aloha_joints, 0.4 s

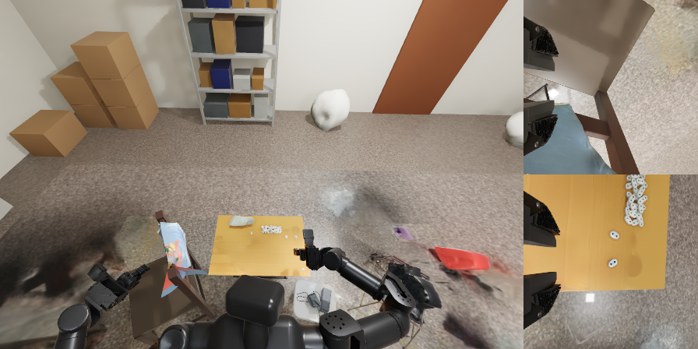R joints -52 -68 67 -121 -115 31 -57, 443 -233 130, 50 5 -86, 9 -100 0, 30. L joints 75 45 81 -116 147 46 43, 254 551 250, 54 0 -84, 69 -57 45, 34. Camera -40 -10 1309, 67 1 -75, 3 -100 1
[1.313, 0.780, 1.422, -2.025, 2.571, 0.798, 0.747, 0.42, -0.900, -1.192, 1.163, -2.113, -2.013, 0.547, -0.992, 0.36]

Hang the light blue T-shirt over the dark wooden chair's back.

done
